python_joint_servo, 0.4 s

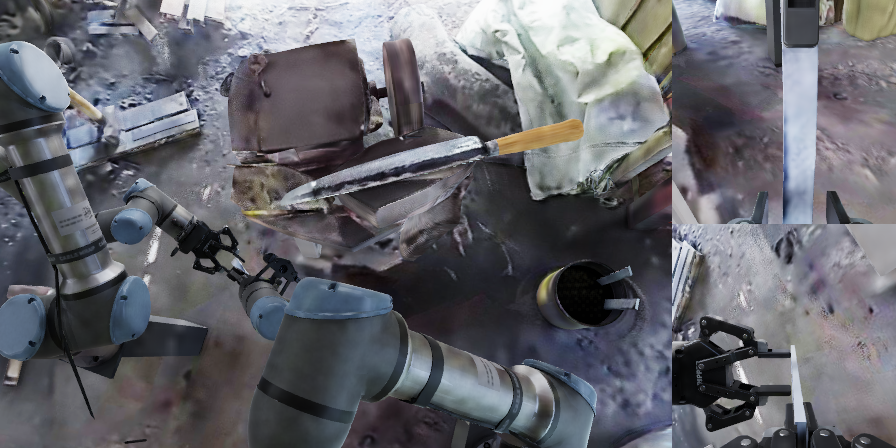R joints -3 -141 -116 21 79 105, 215 191 324, 22 54 -81, -30 -75 -59, 8. L joints -62 -146 -143 -28 58 153, 243 264 238, -29 -76 -57, -93 36 0, 42. Camera 162 -217 1431, 21 21 -96, 30 -95 -14
right.servo_j([-0.047, -2.456, -2.023, 0.368, 1.378, 1.837])
right.gripper.move(0.008)
left.servo_j([-1.085, -2.550, -2.493, -0.490, 1.006, 2.672])
left.gripper.move(0.042)

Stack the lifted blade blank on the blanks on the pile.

right.gripper.move(0.000)
left.servo_j([-1.098, -2.575, -2.497, -0.455, 0.996, 2.662])
left.gripper.move(0.002)
